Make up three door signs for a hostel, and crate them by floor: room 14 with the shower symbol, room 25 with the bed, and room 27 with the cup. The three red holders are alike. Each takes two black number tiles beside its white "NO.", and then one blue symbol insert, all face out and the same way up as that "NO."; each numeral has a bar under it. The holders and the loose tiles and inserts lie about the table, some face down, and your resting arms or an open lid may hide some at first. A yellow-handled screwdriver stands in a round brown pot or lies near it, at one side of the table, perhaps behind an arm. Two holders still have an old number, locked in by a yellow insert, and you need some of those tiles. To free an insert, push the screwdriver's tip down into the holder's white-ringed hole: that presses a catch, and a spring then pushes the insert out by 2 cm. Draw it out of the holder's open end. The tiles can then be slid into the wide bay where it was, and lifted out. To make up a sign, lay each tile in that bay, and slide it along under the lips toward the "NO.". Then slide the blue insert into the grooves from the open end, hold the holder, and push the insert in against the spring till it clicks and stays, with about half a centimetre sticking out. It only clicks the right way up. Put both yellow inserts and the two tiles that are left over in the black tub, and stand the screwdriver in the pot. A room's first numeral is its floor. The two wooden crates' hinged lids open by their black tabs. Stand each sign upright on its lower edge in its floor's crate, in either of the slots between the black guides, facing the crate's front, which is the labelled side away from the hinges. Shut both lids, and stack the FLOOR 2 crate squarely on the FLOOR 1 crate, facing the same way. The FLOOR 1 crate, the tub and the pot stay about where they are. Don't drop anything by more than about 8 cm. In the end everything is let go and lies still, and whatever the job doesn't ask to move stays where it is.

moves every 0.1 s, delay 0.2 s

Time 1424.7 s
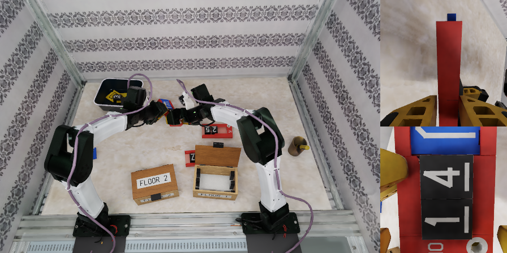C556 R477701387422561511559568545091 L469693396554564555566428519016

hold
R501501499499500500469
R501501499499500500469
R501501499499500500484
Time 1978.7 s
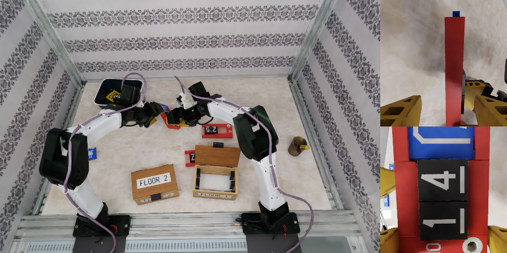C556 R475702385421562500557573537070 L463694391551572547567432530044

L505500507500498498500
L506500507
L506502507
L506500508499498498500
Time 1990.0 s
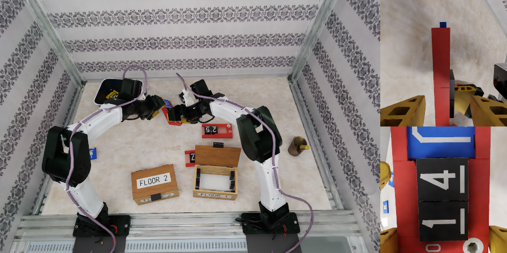C556 R477699388422562506560571537070 L464685395553568550567430524037

R499496500 L487499481496500501507
R499496500 L487498483497499501500
R499496500 L491500486
R499496500 L495504489
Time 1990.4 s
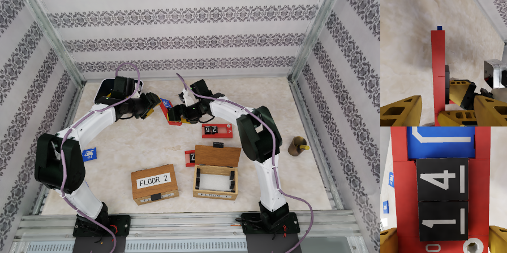C556 R477699388422562507560571537070 L461680393552567552567430524043

R499496500 L498510491497501501500
R499496500 L500513492497501501500
R499496500 L500514494497501501500
R499496500 L500515495497501501500
R499496500 L500514495497500501500
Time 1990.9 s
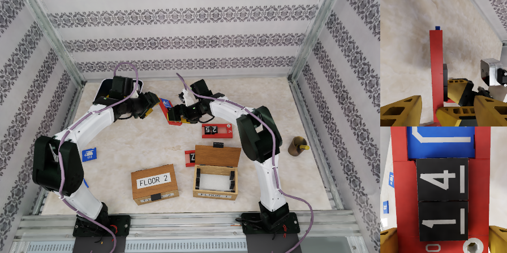C556 R477699388422562507560571537070 L460679392552567553567429524043

R500497500 L500514495497500501500
R500497500 L500514495496500501500
R500497500 L500515494496500501500
R500497501 L499515495496500501500
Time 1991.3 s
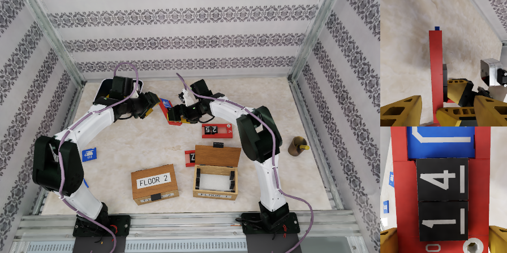C556 R477698388422562506559571537070 L461679392553567553567429523043

R500497501 L499514495497500501500
R500497501 L499510497
R500497501 L500504499
R500497501
R500497501
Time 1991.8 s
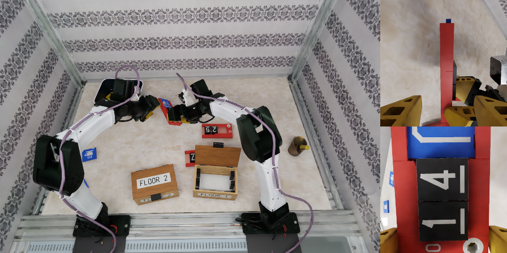C556 R477698388422562506559571538070 L460682391552569551567430525043

R500498500
hold
hold
hold
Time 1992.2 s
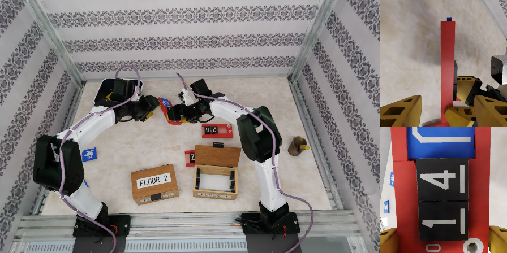C556 R477698388422562507559571538070 L461682391552568551567430525043

L505503505500501499500
L510507510501501498500
L513511512
L514509511501501499500
L512504510
L509501510
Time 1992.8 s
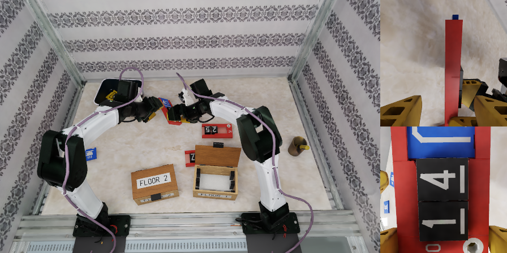C556 R477698388422562507559571538070 L463687393553569549567431525043

L506496510
L504495510502500499500
L505495509
L506496509
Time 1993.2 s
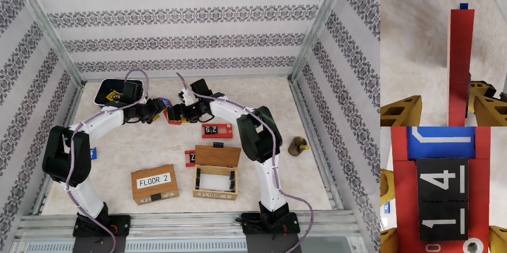C556 R477697388421562507559571538070 L466691394553570548568431525043

L507495510
L506493510
L504491509
L503489509
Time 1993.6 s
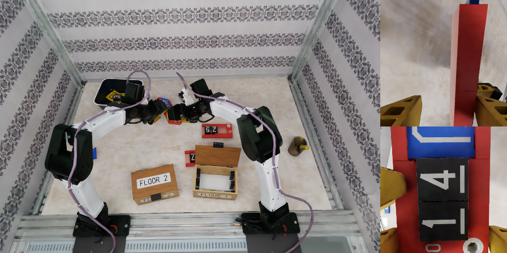C556 R477697388421562507559571538070 L467694394554570547568431525043

L502489508
L502489507
L502489507
L502490507
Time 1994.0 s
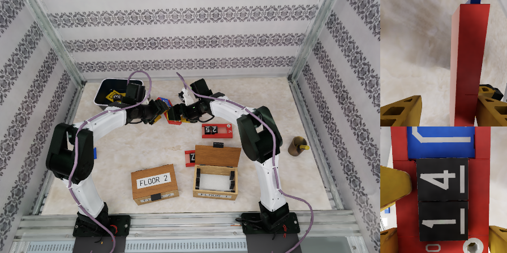C556 R477697388421562507559571538070 L467694395554570547568431525043

L501493505
L501497502
hold
hold
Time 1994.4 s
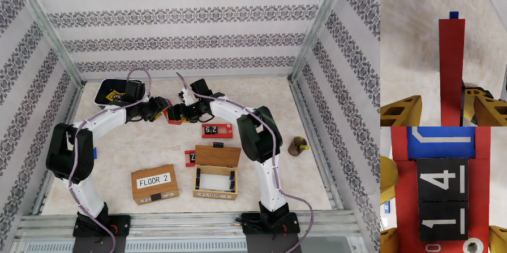C556 R477697388421562507559571538070 L468691397554568549567430524043

hold
L500500499499500500464
L500501499499500500464
L500500499499500500483
L499501499499500501493
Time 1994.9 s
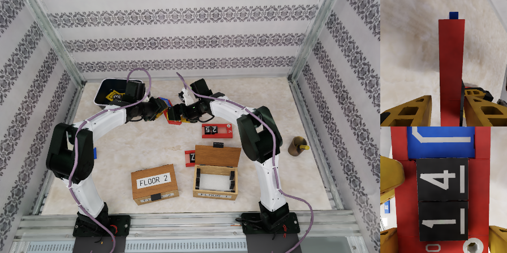C556 R477697388421562507559571538070 L468691397554568549567429524016

L499501499499500501493
L499501499499500500493
hold
hold
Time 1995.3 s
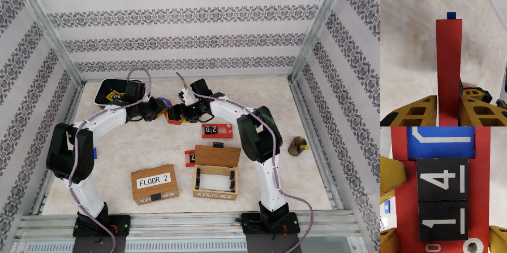C556 R477697388421562507559571538070 L468691397554568549567430524016

R500501500500500499522
R500501500500500499522
R500502500500500499515
R500503500 L501495502
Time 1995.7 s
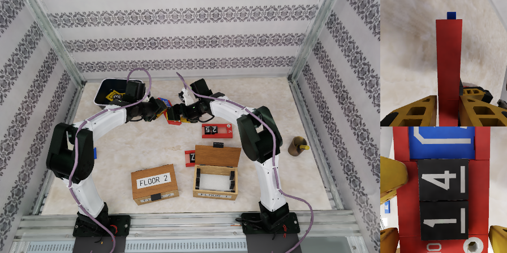C556 R477697388421561507559571538090 L467692396553570548568431526016

R500503500 L501492503503500499490
R500503500 L501493503503500499490
R509500497498499499500 L501493503503500499490
R518497495497499498500 L501493503
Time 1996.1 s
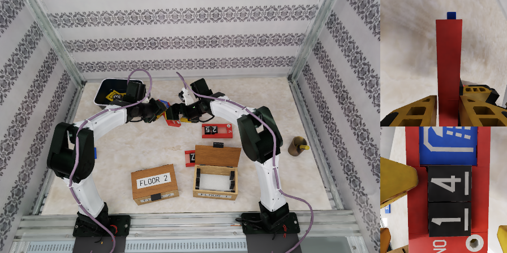C556 R477697388421561507559571539090 L467693396553571547568432526016

R527490494496499498500 L501493503
R532485493496500498500 L501493503
R534484495496501498500 L501493502
R528490494495501498500 L501494502
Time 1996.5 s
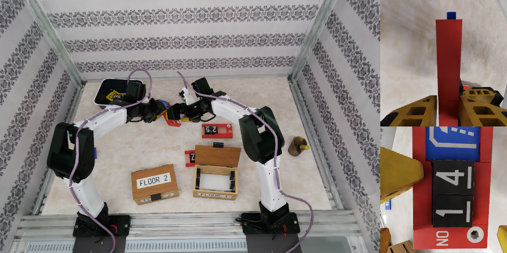C556 R480693387421561506558571541090 L467693396553570548568431526016

R523497493494502498500 L501495501
R519502493494503498500 L500496500
R517504494494504498500 L500496500
R511508494494503498500 L500497499
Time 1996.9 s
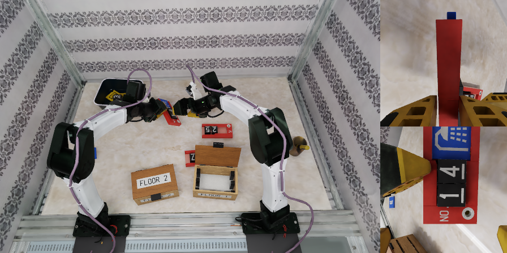C556 R486688388421561508558570541090 L468692397553569549568431525016

R506512495493502498500 L500497499
R503516495493502497500 L500497499
R501518495493502497500 L500497499
R500519495493502497500 L500497499
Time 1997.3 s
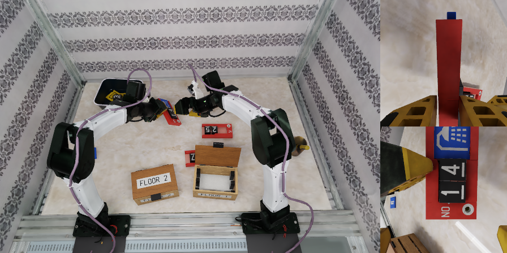C556 R487686388421561509558570541090 L468692397553569549568431525016

R499520495493502497500
R499520496493502497500
R501520497494502497500
R503520498494502497500
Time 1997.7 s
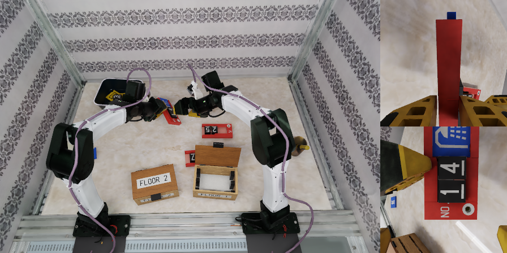C556 R486686387421560508558570541090 L468691397553569549567430524016

R503520499494502497500 L500502500
R503520499494502497500
R503520499494502497500
R503519499494502497500
R503519499494502497500
R503517499495502498500
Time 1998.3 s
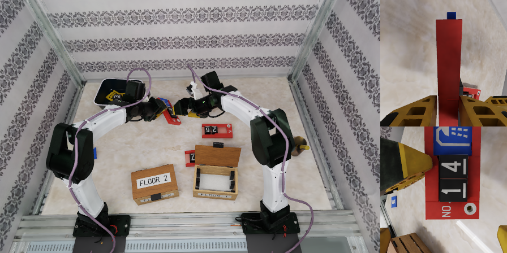C556 R486687386421561508558571540090 L468691397553569549567430524016

R503513499496502498500
R502507501
R501500503
R500498503
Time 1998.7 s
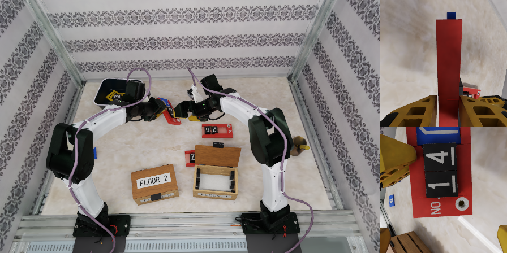C556 R486691385422563506560572535090 L468691397553569549567430524016

R500497503
R500497502
R500497502
R500497502
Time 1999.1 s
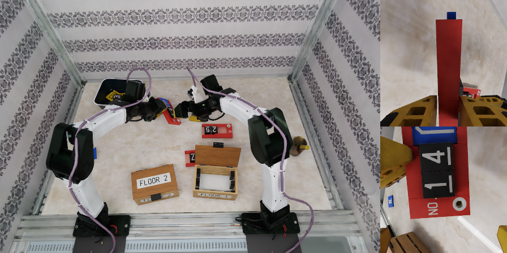C556 R486692386423563506561571535090 L468691397553569549567430524016

R500497502
R500497502
R499497502
R499497501
R492499505503499502500
R485501508504499503500
R480505508504498503500
R478507506503498503500
R479506503502498502500
R482504502502498502500
R487500503502499502500
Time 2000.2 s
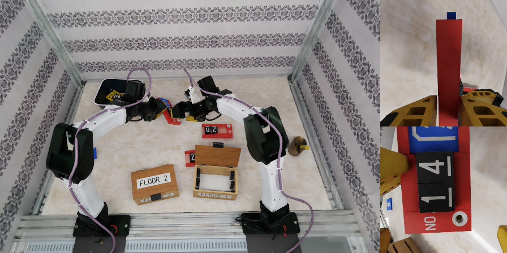C556 R483695388422562506559572536090 L468691397553569549567430524016

R489500502
R489501501
R488503500
R487505499501498500500
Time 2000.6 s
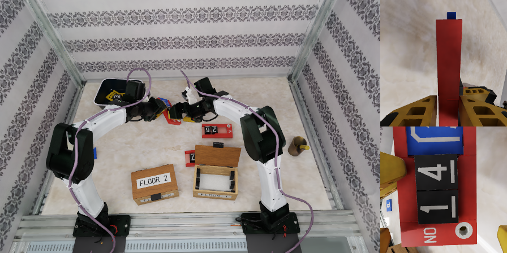C556 R480696388421561506559572537090 L468691397553569549567430524016

R489505499
R492503500
R494500499
R495498500
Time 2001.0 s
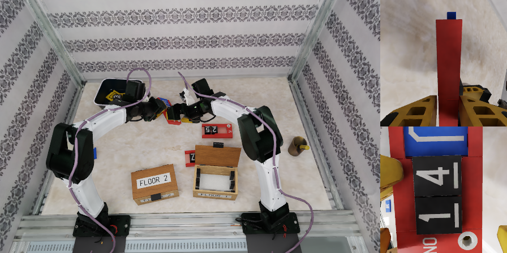C556 R478698388421561506558572537090 L468691397553569549567430524016

R495498499
R495499499
R497500499
hold
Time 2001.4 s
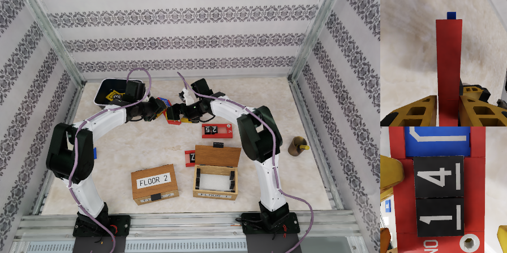C556 R477698388421561506558572538090 L468691397553569549567430524016

hold
hold
hold
R500500501500500500469
R500500501500500500469
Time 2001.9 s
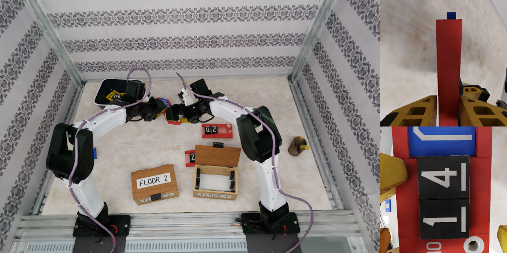C556 R476698388421561505558572539091 L468691397553569549567430525016

R500500500500500500484
R500499500500500500491
R500499500500500500490
R500499500500500500490
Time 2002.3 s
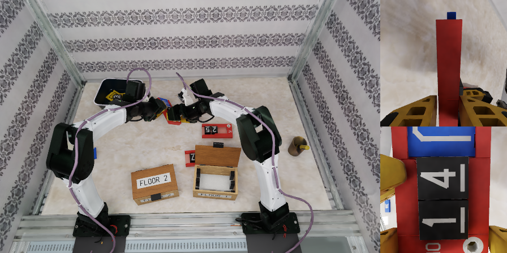C556 R476698388421561506558572539070 L468691397553569549567430525016

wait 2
L500500499500501500522
L500500499500501500522
L500501499500500500517
R500497499 L500503498
R500495499 L499503498
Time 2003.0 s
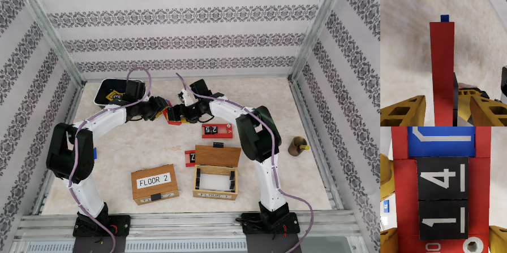C556 R477699388422562506559571538070 L468690397553568550567430524037

R500495499 L499503498
R500495499 L493500491497501501500
R500495499 L486498485495501501500
R499495499 L479488478496500502500
R500496499 L476479474497501502500
R500496499 L474474474
